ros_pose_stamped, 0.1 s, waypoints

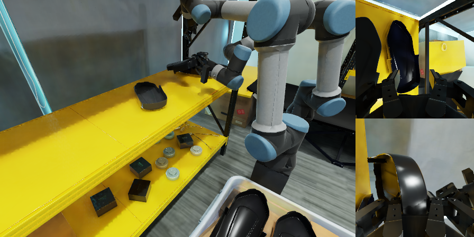R 554 155 944, 97 -15 19, -17 12 98, 26. L 655 38 1041, 26 -58 -77, 2 -80 60, 50. Camera -26 1004 1231, 53 -64 -55, -77 -64 0
right_pose: {position: {x: 0.5541, y: 0.1554, z: 0.9437}, orientation: {x: 0.464, y: 0.438, z: 0.475, w: 0.606}}
right_gripper: {position: 0.0265}
left_pose: {position: {x: 0.6554, y: 0.0382, z: 1.0406}, orientation: {x: 0.940, y: 0.050, z: 0.122, w: 0.315}}
left_gripper: {position: 0.0499}

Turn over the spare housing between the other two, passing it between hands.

right_pose: {position: {x: 0.5530, y: 0.1519, z: 0.9404}, orientation: {x: 0.492, y: 0.405, z: 0.497, w: 0.589}}
right_gripper: {position: 0.0004}
left_pose: {position: {x: 0.6551, y: 0.0384, z: 1.0404}, orientation: {x: 0.941, y: 0.051, z: 0.121, w: 0.312}}
left_gripper: {position: 0.0502}
